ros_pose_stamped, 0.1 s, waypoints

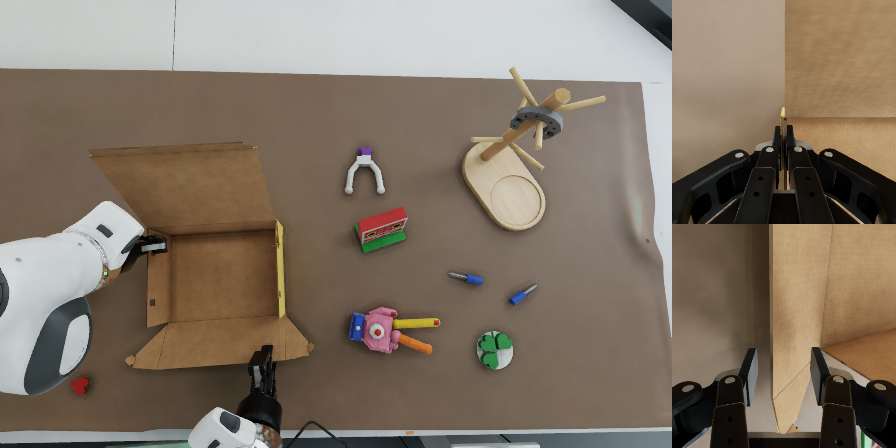R 304 112 53, 50 3 -87, 86 8 50, 42. L 529 344 84, 25 2 -97, 7 -100 0, 6. Camera 462 0 751, 15 -2 -99, 1 -100 2
right_pose: {position: {x: 0.3043, y: 0.1124, z: 0.0533}, orientation: {x: 0.651, y: 0.713, z: 0.186, w: 0.181}}
right_gripper: {position: 0.0420}
left_pose: {position: {x: 0.5291, y: 0.3440, z: 0.0836}, orientation: {x: -0.991, y: -0.034, z: -0.127, w: 0.005}}
left_gripper: {position: 0.0063}

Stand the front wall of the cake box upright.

right_pose: {position: {x: 0.3095, y: 0.1207, z: 0.0436}, orientation: {x: 0.661, y: 0.704, z: 0.189, w: 0.176}}
right_gripper: {position: 0.0423}
left_pose: {position: {x: 0.5295, y: 0.3440, z: 0.0837}, orientation: {x: -0.991, y: -0.033, z: -0.127, w: 0.003}}
left_gripper: {position: 0.0000}
